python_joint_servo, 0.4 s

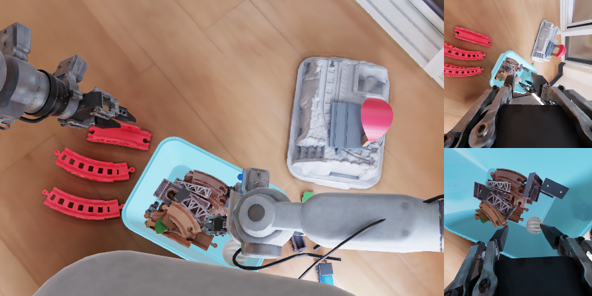R joints -11 60 -80 108 132 1 57, 206 11 131, -2 19 -98, 6 -98 -19, 69. L joints -7 -5 63 -116 -154 38 -35, 343 219 351, 12 -51 -85, 27 -81 52, 34. Camera 107 4 1203, 25 4 -97, 17 -99 0
right.servo_j([-0.197, 1.055, -1.388, 1.886, 2.301, 0.016, 1.000])
right.gripper.move(0.069)
left.servo_j([-0.123, -0.086, 1.092, -2.030, -2.684, 0.657, -0.604])
left.gripper.move(0.034)

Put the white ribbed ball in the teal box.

right.servo_j([-0.122, 0.837, -1.343, 2.113, 2.324, -0.049, 0.921])
right.gripper.move(0.070)
